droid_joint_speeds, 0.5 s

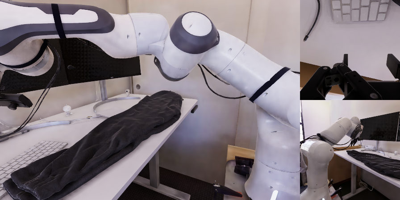R joints 10 52 43 -57 -9 112 -71, 619 522 109, -12 44 -89, -94 -34 -4, 65. Camera 148 534 297, 47 -85 -25, -88 -47 -4

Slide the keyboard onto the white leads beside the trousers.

[-0.02, 0.01, 0.04, 0.00, -0.04, 0.00, 0.01, 0.25]
